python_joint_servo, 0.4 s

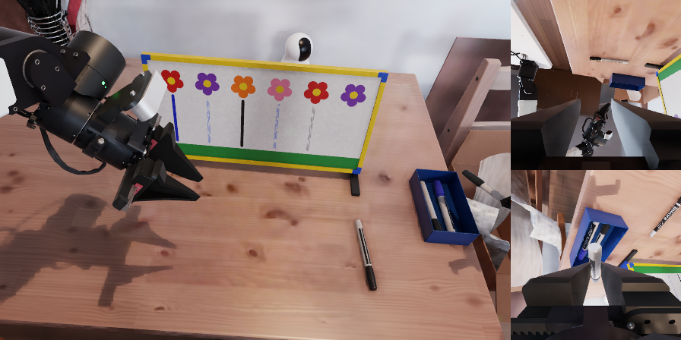R joints -31 102 78 -55 -29 -46, 353 -414 129, 39 36 -85, -34 91 23, 13. L joints -19 92 80 -61 47 60, 284 78 217, -5 -76 -65, 99 4 -13, 33. Camera 2 -11 586, 65 1 -76, 5 -100 3
right.servo_j([-0.549, 1.775, 1.361, -0.967, -0.512, -0.798])
right.gripper.move(0.013)
left.servo_j([-0.328, 1.609, 1.393, -1.059, 0.827, 1.040])
left.gripper.move(0.033)

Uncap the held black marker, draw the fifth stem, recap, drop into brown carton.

right.servo_j([-0.617, 1.906, 1.516, -0.953, -0.380, -0.676])
right.gripper.move(0.000)
left.gripper.move(0.034)
